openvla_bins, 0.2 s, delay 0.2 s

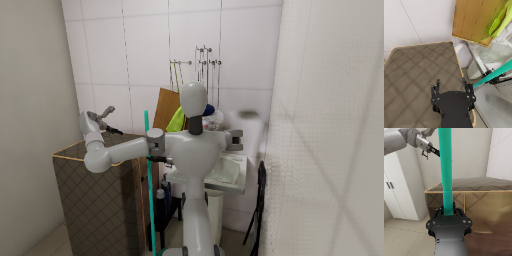R -309 208 1472, -99 -15 3, 7 -25 97, 26. L -533 34 1460, 30 33 90, 93 11 -36, 71. Camera 783, 0 -96 -29

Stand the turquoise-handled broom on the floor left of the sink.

128 133 130 128 128 128 0 128 128 128 128 128 128 255
